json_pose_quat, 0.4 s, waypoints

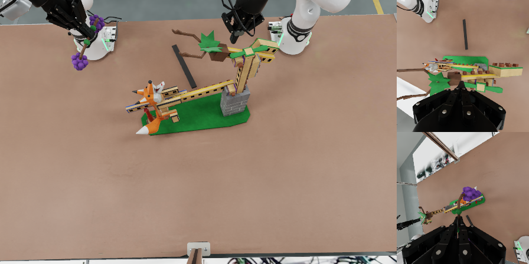R 391 -267 545, 16 46 -87, -16 -86 -48, 7. L 360 136 475, 7 -24 -97, -24 94 -25, 1. Camera 867 30 1046, -34 -1 -94, 2 100 -2
{"right": {"position": [0.391, -0.267, 0.545], "rotation": [0.246, -0.963, 0.096, -0.057], "gripper": 0.007}, "left": {"position": [0.360, 0.136, 0.475], "rotation": [0.019, -0.126, 0.984, -0.123], "gripper": 0.001}}

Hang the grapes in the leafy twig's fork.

{"right": {"position": [0.390, -0.193, 0.565], "rotation": [0.330, -0.943, 0.037, -0.021], "gripper": 0.000}, "left": {"rotation": [0.020, -0.127, 0.984, -0.123], "gripper": 0.000}}
